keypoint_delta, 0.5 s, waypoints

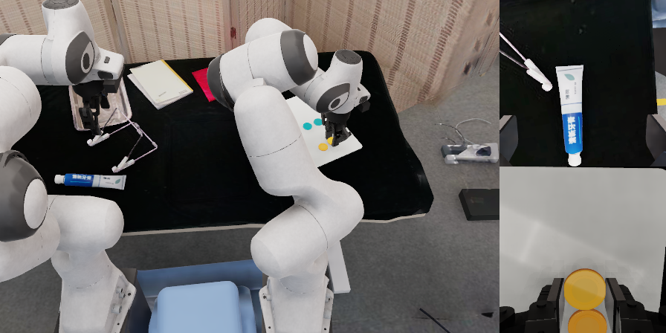R 259 1158 1004, 1 100 1, 47 1 -88, 27. L -369 889 833, 0 100 -2, -5 -2 -100, 85. Camera 1190, 0 79 61, 100 0 0

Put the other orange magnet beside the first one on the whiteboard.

R508505506512500474487500521
